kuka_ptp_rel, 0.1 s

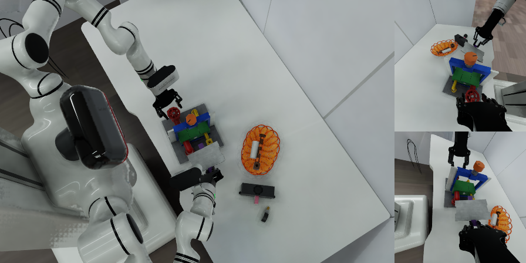R joints 0 85 -125 -116 -138 -49 -224, 279 -148 100, 39 42 -82, 92 -14 36, 16. L joints -35 -73 150 103 107 34 -153, 270 100 100, 12 -50 -86, -98 -20 -2, 54. Camera 144 -314 1347, 13 24 -96, 87 -49 -1

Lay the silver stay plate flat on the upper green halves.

R: PTP_REL {A1 0.47, A2 1.57, A3 -0.46, A4 -0.63, A5 -1.89, A6 -1.38, A7 0.80}
R: GRIP(0.0)
L: PTP_REL {A1 0.08, A2 0.51, A3 -0.16, A4 0.53, A5 -0.09, A6 0.04, A7 -0.03}
L: GRIP(54.6)
